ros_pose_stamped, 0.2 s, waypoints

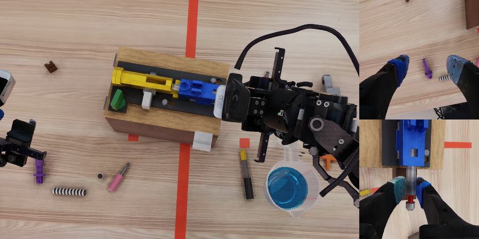R 334 -80 156, 38 46 -80, 92 -10 38, 12. L 269 261 181, 47 -9 -88, -26 -96 -4, 46. Camera 128 1 819, 24 1 -97, 6 -100 0
right_pose: {position: {x: 0.3344, y: -0.0799, z: 0.1560}, orientation: {x: -0.672, y: -0.670, z: -0.315, w: 0.032}}
right_gripper: {position: 0.0116}
left_pose: {position: {x: 0.2694, y: 0.2612, z: 0.1806}, orientation: {x: 0.959, y: -0.134, z: 0.248, w: 0.013}}
left_gripper: {position: 0.0462}

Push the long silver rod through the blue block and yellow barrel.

right_pose: {position: {x: 0.3346, y: -0.0839, z: 0.1560}, orientation: {x: -0.675, y: -0.668, z: -0.312, w: 0.037}}
right_gripper: {position: 0.0302}
left_pose: {position: {x: 0.2696, y: 0.2614, z: 0.1808}, orientation: {x: 0.959, y: -0.134, z: 0.250, w: 0.017}}
left_gripper: {position: 0.0476}
